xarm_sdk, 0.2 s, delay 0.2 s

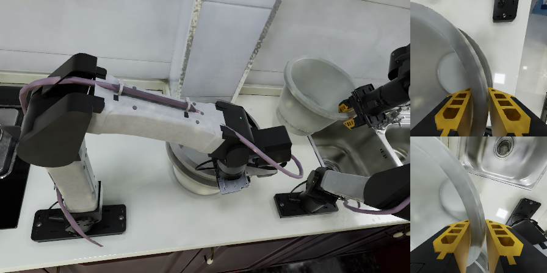R 151 -364 247, 33 -4 -94, -91 -27 -31, 20. L 33 -25 157, 22 -32 -92, -98 -10 -20, 21. Camera -240 217 703, 56 -29 -78, -17 -96 23
right.set_servo_cartesian([151.4, -363.9, 246.7, -162.0, -7.2, -75.8])
right.set_gripper_position(178)
left.set_servo_cartesian([33.0, -25.2, 156.7, -168.0, -19.3, -88.2])
left.set_gripper_position(187)

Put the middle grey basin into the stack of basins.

right.set_servo_cartesian([151.5, -363.9, 246.8, -162.0, -7.2, -75.7])
right.set_gripper_position(0)
left.set_servo_cartesian([32.7, -20.8, 148.3, -168.1, -18.1, -87.7])
left.set_gripper_position(0)
